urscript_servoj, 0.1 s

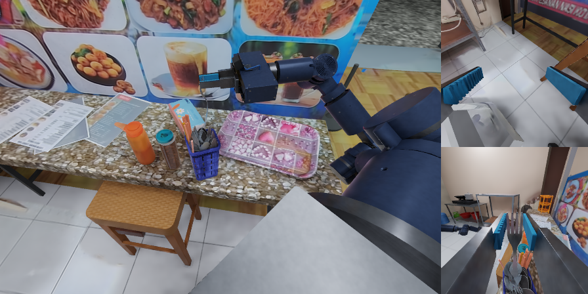R joints 117 -54 88 99 -80 57 -47, 499 -333 391, 57 82 -4, 82 -57 0, 23. L joints -81 -95 98 -77 28 22 -25, 579 421 -158, 75 1 -66, -1 -100 -3, 91. Torso joints 557. Base. Head -42 50. Camera 133 -55 682, 48 -43 -76, -67 -74 -1
servoj([2.0415, -0.9492, 1.5399, 1.7261, -1.3911, 0.9924, -0.8195]) # right
rq_move(190) # right
servoj([-1.4200, -1.6599, 1.7162, -1.3357, 0.4866, 0.3877, -0.4316]) # left
rq_move(2) # left
set_torso([0.557])
set_base([0.000, 0.000, 0.0000])
set_head([-0.7343, 0.8730])

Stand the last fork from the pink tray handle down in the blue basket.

servoj([2.0236, -0.9648, 1.5459, 1.7198, -1.3911, 0.9942, -0.8437]) # right
rq_move(255) # right
set_base([0.000, 0.000, 0.0002])
